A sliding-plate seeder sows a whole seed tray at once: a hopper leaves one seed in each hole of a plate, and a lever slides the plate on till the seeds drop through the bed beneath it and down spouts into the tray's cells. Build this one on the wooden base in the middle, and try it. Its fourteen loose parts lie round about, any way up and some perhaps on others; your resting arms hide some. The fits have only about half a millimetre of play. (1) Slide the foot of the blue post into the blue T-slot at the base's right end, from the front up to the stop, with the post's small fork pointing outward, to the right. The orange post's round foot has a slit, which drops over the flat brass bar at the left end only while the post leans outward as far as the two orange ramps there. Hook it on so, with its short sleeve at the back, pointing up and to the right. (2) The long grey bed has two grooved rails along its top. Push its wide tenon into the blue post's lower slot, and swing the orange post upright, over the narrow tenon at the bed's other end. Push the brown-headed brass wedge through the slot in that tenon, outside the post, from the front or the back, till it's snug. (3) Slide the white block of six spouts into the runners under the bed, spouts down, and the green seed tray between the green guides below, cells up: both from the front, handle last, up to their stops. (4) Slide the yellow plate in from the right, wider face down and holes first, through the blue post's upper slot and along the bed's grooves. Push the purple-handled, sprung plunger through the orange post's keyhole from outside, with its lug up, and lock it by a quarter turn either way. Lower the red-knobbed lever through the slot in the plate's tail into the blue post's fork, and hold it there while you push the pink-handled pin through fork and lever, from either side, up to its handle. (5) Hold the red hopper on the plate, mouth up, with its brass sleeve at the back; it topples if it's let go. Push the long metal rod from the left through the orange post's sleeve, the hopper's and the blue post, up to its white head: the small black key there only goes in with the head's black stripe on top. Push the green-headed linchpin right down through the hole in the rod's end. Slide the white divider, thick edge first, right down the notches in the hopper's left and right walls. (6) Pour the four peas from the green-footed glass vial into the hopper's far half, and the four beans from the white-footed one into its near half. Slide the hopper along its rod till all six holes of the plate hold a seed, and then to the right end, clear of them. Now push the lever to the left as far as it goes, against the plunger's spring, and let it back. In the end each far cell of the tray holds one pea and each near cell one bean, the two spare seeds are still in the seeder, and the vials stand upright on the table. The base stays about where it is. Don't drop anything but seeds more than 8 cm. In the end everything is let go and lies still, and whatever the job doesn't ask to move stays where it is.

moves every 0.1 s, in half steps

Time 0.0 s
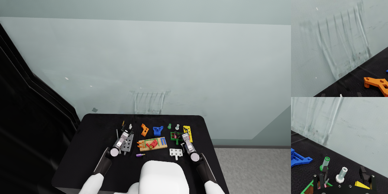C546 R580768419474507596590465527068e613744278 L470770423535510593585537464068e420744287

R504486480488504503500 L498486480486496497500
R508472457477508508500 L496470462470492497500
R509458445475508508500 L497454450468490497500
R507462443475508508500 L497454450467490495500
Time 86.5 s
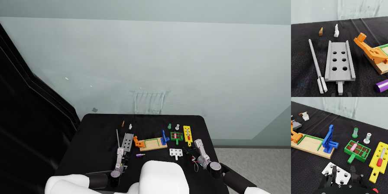C546 R580757374457547577587500549029e645683266 L464791370509558581599503487026e395708295

L502516526
L502512522
L502508518
L501508514
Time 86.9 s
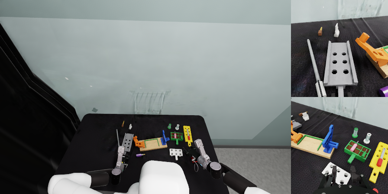C546 R580757374457547577587500549029e645683266 L464794374509558581599503487026e397710298

L501508514
L501504510
L501504510
L501506512
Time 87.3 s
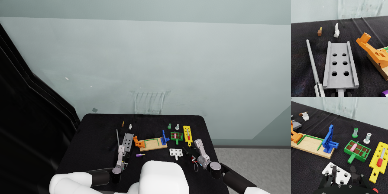C546 R580757374457547577587500549029e645683266 L464795376509558581599503487026e397711299

L501506510
L501502506502500500474
L500500502502500500474
L500500500500500500484
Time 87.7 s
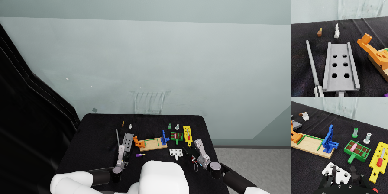C546 R580757374457547577587500549029e645683266 L464796377509557582599502487012e398711299

L500500498500500500489
L500500498500500500489
L500502498500500500489
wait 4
R488494505499488492500 L500476500
R479488510501476486500 L500452500
R480478520502472484496 L498426504
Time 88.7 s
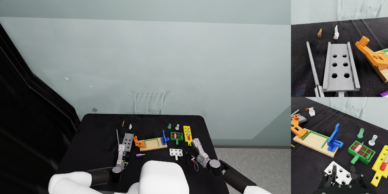C546 R577756374451551571581496558029e645684266 L465791376509558581599503487012e396709298

R482480520502472484496 L499418508
R488480517503480488500 L499436508
R490482517503484490500 L499434508
R487484515501480488500 L496428504
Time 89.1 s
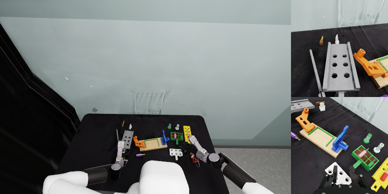C546 R573754376445556562570489571026e645687269 L465779376509558581599502487012e393703295

R487484515501480488500 L499420508
R484480520503476486495 L499424508506512499490
R480480518502472484495 L501422508510522497490
R478474522502470484494 L493426507512528499490
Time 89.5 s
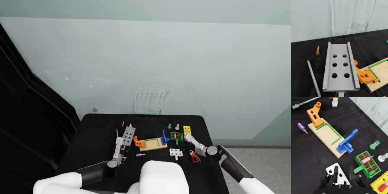C546 R569752377441562551553482583021e644692274 L466765376520555581597501476012e390694287

R478474524502470484500 L493432507512532501490
R476474526502470484500 L488434505512532503490
R474474525502470484500 L491432507512534503490
R474474523502470484500 L495430507511534505490
